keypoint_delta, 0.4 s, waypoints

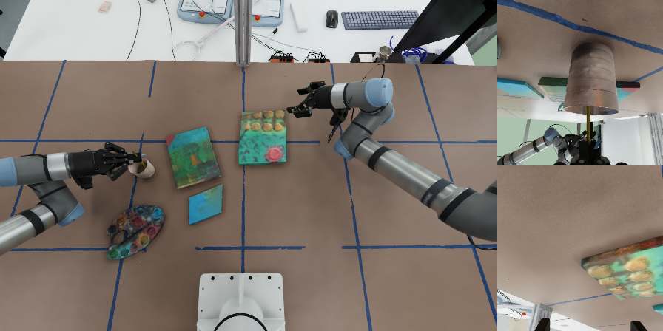R 181 722 518, -65 67 37, -50 0 -87, 87. L -344 697 275, 87 38 30, -34 4 94, 4. Camera 829, 2 94 34, 100 -2 0

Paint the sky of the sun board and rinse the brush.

R500500500502500504498500496 L517474500470550495466554503
